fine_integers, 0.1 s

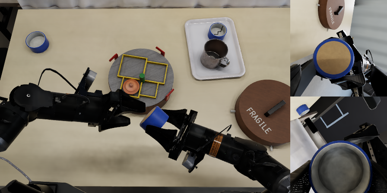R 181 -30 251, 37 92 -12, -75 37 54, 65. L 191 31 284, 7 -88 -46, 9 -46 89, 89. Camera 8 -16 849, 37 3 -93, 3 -100 -1
18128,-2986,25143,-5669,17861,12903,6467,19130,3073,28427,20463,1325,174,8885

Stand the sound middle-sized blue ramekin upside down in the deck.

18137,-2984,25145,-5669,17861,12903,5432,19156,2613,27917,20481,1359,168,8939
